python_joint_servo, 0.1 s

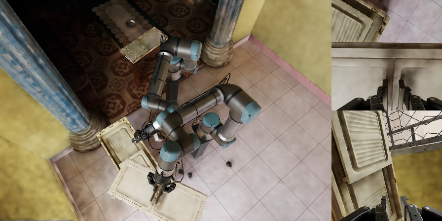R joints 140 -63 77 -143 -128 132, 529 279 971, 80 -2 -60, 60 -9 80, 28. L joints 102 -91 80 -101 -78 -27, 518 599 1076, 32 28 -91, -66 75 0, 37. Camera 540 727 2162, -19 -41 -89, -91 42 0
right.servo_j([2.438, -1.105, 1.340, -2.497, -2.241, 2.297])
right.gripper.move(0.028)
left.servo_j([1.774, -1.588, 1.394, -1.762, -1.366, -0.466])
left.gripper.move(0.037)

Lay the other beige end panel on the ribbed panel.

right.servo_j([2.302, -1.215, 1.472, -2.457, -2.252, 2.432])
left.gripper.move(0.000)
